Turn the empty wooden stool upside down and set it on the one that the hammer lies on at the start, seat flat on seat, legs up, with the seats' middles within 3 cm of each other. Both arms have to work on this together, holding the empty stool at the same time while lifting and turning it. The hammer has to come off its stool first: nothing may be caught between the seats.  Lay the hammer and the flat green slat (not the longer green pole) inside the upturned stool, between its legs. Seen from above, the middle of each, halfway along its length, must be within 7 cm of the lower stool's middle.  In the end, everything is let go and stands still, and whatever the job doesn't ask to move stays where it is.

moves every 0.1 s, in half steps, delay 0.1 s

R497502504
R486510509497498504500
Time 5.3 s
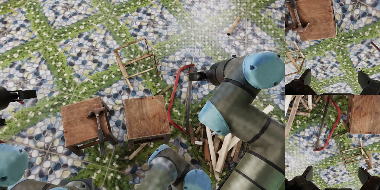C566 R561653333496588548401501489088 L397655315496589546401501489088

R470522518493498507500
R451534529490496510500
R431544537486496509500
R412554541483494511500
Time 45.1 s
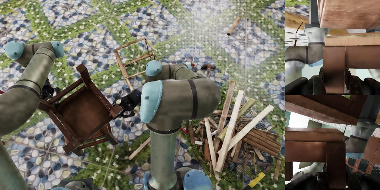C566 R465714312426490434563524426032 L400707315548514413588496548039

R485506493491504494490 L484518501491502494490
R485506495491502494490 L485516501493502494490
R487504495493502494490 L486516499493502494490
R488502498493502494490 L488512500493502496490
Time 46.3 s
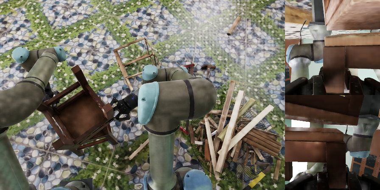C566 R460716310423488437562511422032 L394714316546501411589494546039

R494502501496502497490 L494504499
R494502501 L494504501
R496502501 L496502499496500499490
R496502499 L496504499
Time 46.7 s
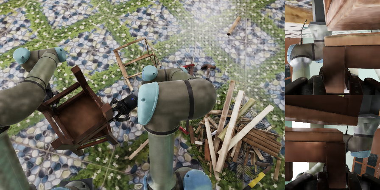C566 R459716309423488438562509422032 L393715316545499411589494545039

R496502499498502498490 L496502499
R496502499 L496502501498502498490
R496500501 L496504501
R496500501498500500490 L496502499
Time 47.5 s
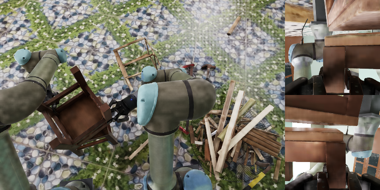C566 R458717309422488438561507421032 L392717315545496411589494545039

R496502501496502497490 L496502501
hold
hold
hold
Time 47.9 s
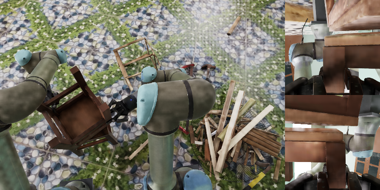C566 R457717309422488439561505421032 L392718316545495411589493545039

hold
R500504500 L500504500
R500510500 L500510500
R500512500 L500512500
R500512500 L500512500
R500510500 L500510498
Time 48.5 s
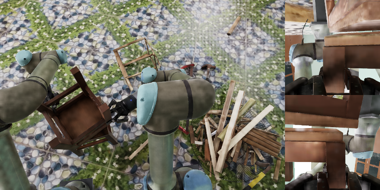C566 R457718309422488439561505421032 L392719316545495411589493545039

R500510500 L500510498
R500508500 L500508498
R500506500 L500506500
R500504500500500500537 L500504500500502500530
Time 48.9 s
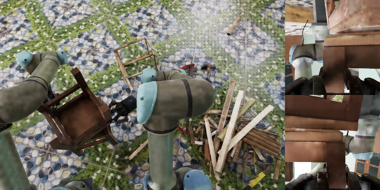C566 R457720309422488439561505421032 L392720315545495411589493545039

R500502500500500500536 L500504500500502500530
R500502500500500500536 L500502500500502500530
R502502500500500500529 L502502500500500502521
R502502500500500500517 L502502500500498502508
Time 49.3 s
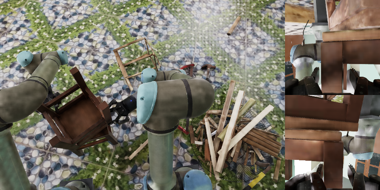C566 R457720309422488439561505421057 L392720315544494410590493544065

R500502500500500500505
hold
hold
hold
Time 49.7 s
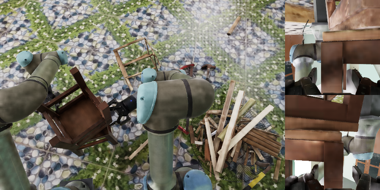C566 R457720309421488439561505421068 L392720315545495411589494545068

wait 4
R511502506 L496500511
R518502514 L490502520
R525504519 L487502526
R519502516 L487502522
R519502516 L490502520
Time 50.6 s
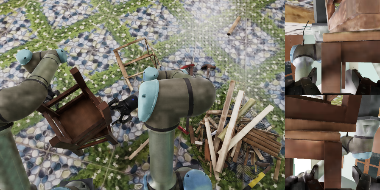C566 R460721311422488439561505421068 L390720319545495411589494545068

R515502515 L490502518
R515504515 L491502516
R514504511 L491502514
R514502511 L493502515
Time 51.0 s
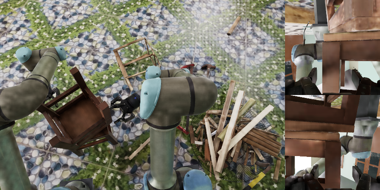C566 R463721313422488439561505421068 L389720322545495411589494545068

R512502511 L493502513
R508502510 L494502511
R509502508 L494502509
R509500508 L494502509
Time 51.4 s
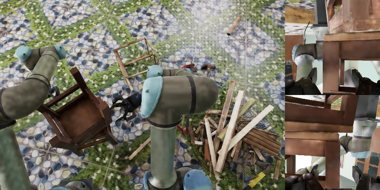C566 R465721314422488439561505421068 L388721324545495411589494545068

R509500508 L494502509
R509502508 L494502507
R507502506 L496502507
R507502506 L496500507
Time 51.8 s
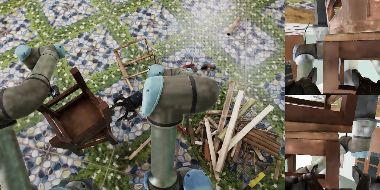C566 R466721315422488439561505421068 L387721325545495411589494545068

R505500505 L496500507
R507500507 L497500505
R505500507 L497502505
R505502505 L495502505
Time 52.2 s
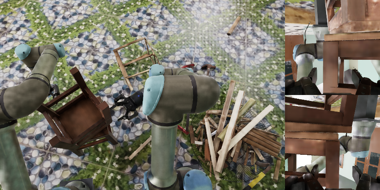C566 R467722316422488439561505421068 L387721327545495411589494545068

R505502505 L495502505
R507500506 L495502503
R507500506 L497502505
R505500505 L497502505
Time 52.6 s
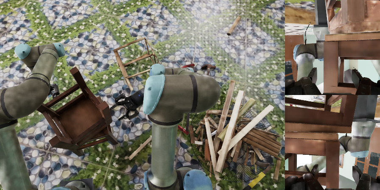C566 R468722317422488439561505421068 L386721327545495411589494545068

R505500505 L497502505
R505500505 L497502505
R505500505 L497500504
R504500503
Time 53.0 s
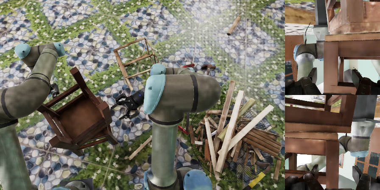C566 R468722317422488439561505421068 L386721328545495411589494545068

R502500502
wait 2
L488484500509490496500
L462442496529462486500
L428386492556428477500
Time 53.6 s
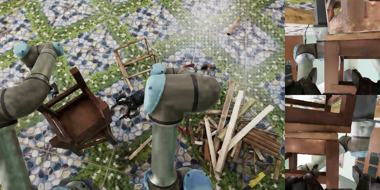C566 R469722317422488439561505421068 L383718328551498414585488551068

L405348487577410475500
L404348482577416481500
L427386485559440490500
L465444491529472496500
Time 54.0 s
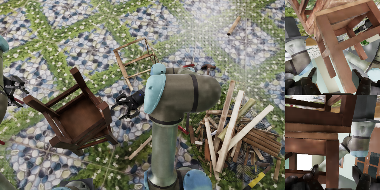C566 R469722318422488439561505421068 L367692325587519455548450572068

L492486498508492500500
hold
hold
hold
